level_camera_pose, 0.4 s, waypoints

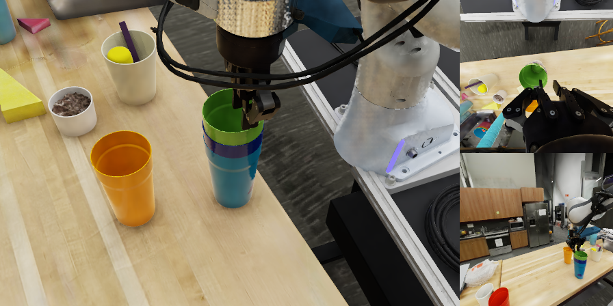R 18 492 473, -3 100 8, 33 8 -94, 32. Camera 732, 0 77 63, 100 0 0
R505623368497600508533508406032

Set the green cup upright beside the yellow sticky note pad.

R505633368498600508533508406032
